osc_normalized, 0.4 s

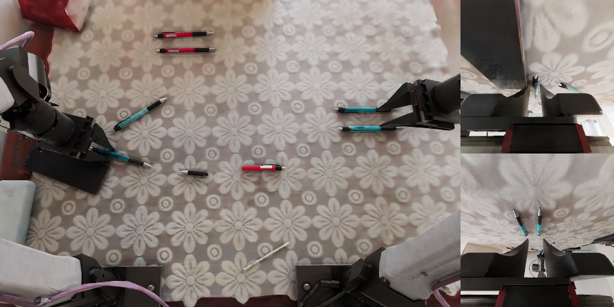R 323 -327 51, -1 31 -95, -100 1 1, 33. L 261 261 12, -6 -13 -99, 96 -29 -2, 23. Camera 85 -1 609, 28 -1 -96, -1 -100 0

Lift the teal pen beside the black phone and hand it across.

[0.000, 0.000, 0.000, 0.000, 0.000, 0.000, 0.23, 0.000, 0.003, 0.001, 0.001, 0.000, 0.008, 1.00]
